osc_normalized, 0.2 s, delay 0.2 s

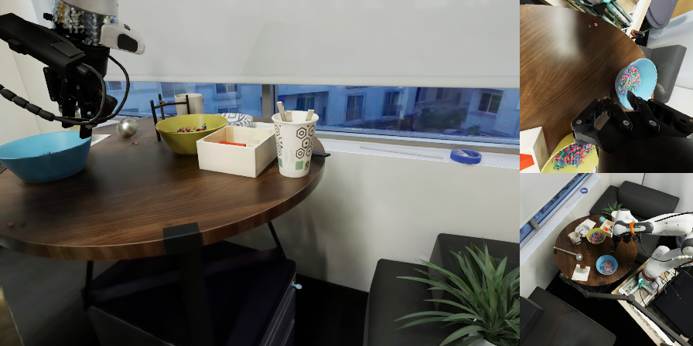R 303 136 110, -20 38 -91, -37 83 42, 39. Camera 152 -488 253, 65 63 -42, 69 -73 -3

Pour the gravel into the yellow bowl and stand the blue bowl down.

[0.000, 0.002, 0.002, 0.000, 0.000, 0.000, 0.13]
